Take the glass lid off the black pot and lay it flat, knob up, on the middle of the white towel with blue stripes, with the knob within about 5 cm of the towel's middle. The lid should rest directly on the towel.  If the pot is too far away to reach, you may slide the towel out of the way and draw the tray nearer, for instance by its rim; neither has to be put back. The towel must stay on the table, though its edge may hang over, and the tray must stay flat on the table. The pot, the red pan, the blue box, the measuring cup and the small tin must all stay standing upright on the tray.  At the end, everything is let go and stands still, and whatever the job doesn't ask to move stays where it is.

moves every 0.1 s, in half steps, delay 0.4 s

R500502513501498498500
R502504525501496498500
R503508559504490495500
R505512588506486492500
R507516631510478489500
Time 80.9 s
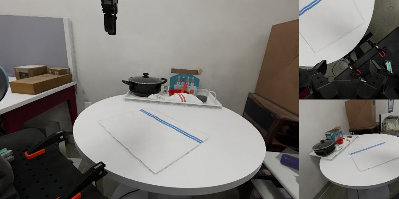C518 R470488366500600498515498401085

R509520665511474485500
R509524694515468483500
R509528712516466481500
R509530723516464481500
R509532727516462481500
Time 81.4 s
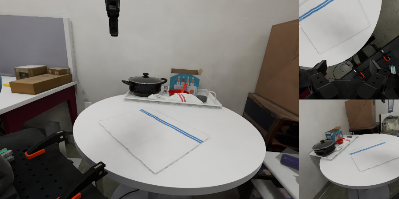C518 R471489378504600501521500402085

R510534730516462481500
R510536730516462481500
R511538731516462479500
R511538731516462479500
R511540731516462479500
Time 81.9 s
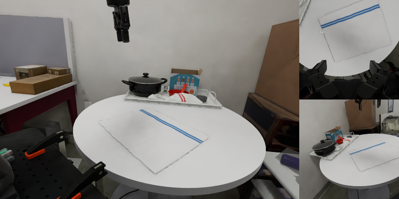C518 R473492406512599510537505407085

R511542731516462479500
R512544729516462479500
R514546730516462479500
R515548728516462479500
R515550728516462481500
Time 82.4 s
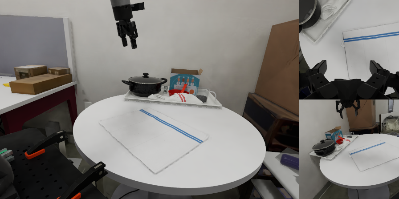C518 R475497441520596522555507417085

R518554727514462480500
R518556725514462480500
R520562721515462478500
R521566720516464479500
R522570703516466481500
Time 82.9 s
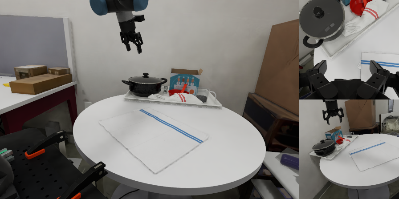C518 R478504478525590536573507432085

R523572687515468483500
R522570656511472485500
R521568629509476486500
R518558594507480490500
R514550569505486494500
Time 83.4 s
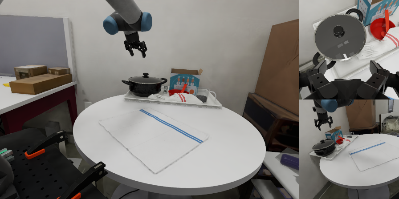C518 R482512511527584547585503447085

R508536544502490496500
R503526526501494498500
R500518513
R499512506
R498510504
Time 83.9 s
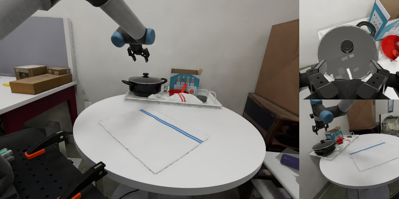C518 R485520527526580554590500456085

R497508501
R497508501
R497506501
hold
hold
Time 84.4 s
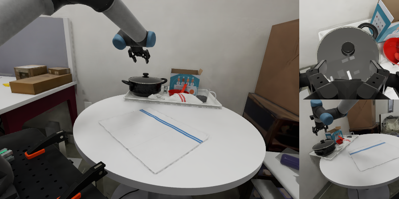C518 R486522529526580554590500457085

hold
hold
hold
R504506506
R509514513
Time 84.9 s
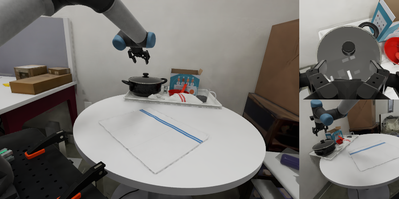C518 R485523529525580554591500458085

R518534533
R527554550503500499500
R534574564
R538586575
R539588573
R538588571
R532578559501502498500
R528568548
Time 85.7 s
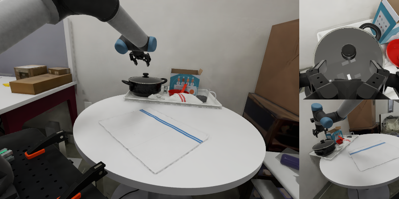C518 R488530536526579555591500458085

R523552535
R517540526
R510526516500500500460
R507518510500500500460
R505510504500500500460
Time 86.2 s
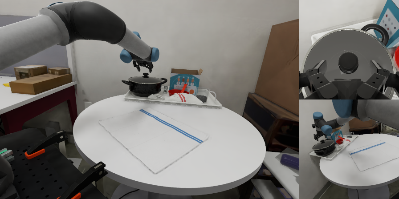C518 R493540545526579556591500457085

R504506502
R503504499500500500460
R503504499500500500460
R503502499500500500460
R503502499500500500460
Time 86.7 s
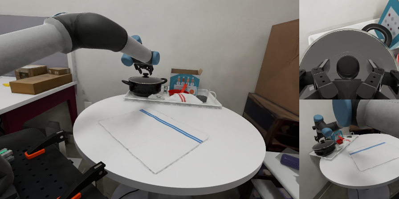C518 R494544547527579556590500457065

R501498498500500500460
R501492498500500500460
R501476498500500500460
R501462498
R501444498
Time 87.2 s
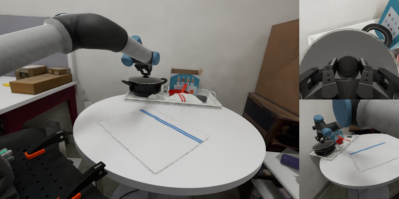C518 R494544548527578556591500458043

R503428499
R502426501
R502428501
R501442503
R501454503
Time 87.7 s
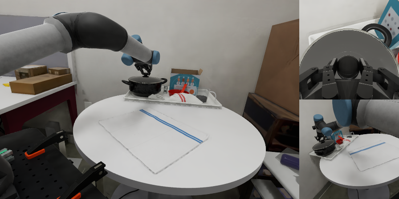C518 R494542547526579555591500458043

R503462504
R503468504
R503470504
R501472503
R502478501
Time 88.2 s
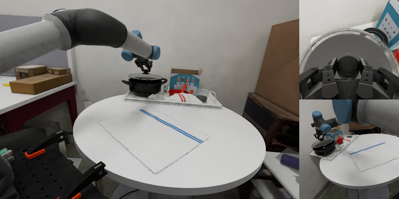C518 R494537547526579555591500458043

R500488500
R500496500
hold
R500506500
R500508500
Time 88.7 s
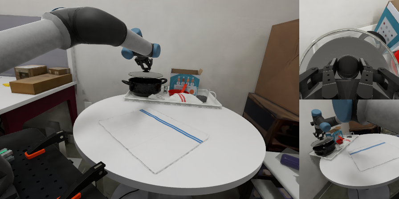C518 R495533547527578556591500458043

R500508500
R501508489
R500508480
R501506454
R504502431
R504500396
R506498368
R507498338
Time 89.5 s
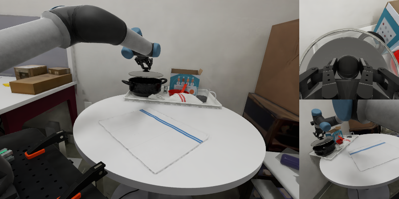C518 R495533546527578556590500457043

R508498314
R508500298
R508500290
R508502285
R508504285
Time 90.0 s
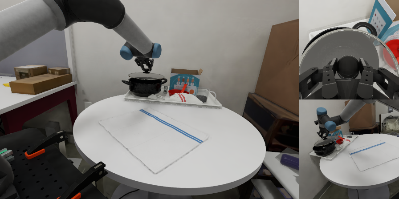C518 R496534528526579556590500457043

R507506282
R507510282
R506512284
R506516284
R508520285
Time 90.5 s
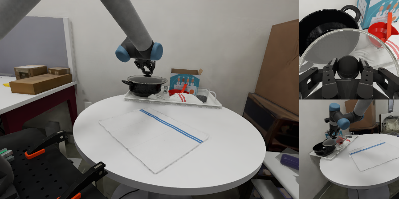C518 R497534500527578556590500457043

R507524287
R507530287
R506536289
R505548290
R506558293
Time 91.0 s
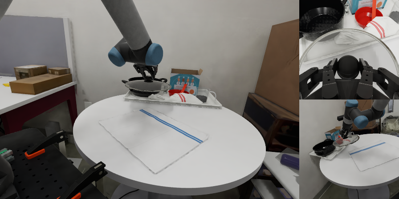C518 R499536465527578556590500457043

R505574306
R504586316
R503600347
R500610372
R499614407
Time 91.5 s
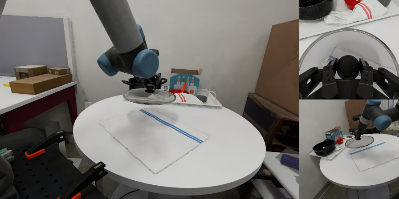C518 R501543433527578556590500457043

R498614433
R497600459
R497588474
R496570485
R495556491
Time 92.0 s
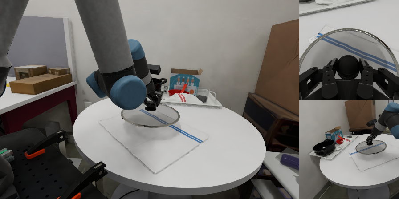C518 R502557413527578556590499457043

R495544496
R495536497
R496526498
R496518498
R498512499
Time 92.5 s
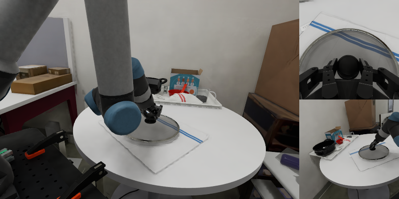C518 R502568410527578556590499457043

R498508499
R496508498
R496508498
R496508498
R496508498
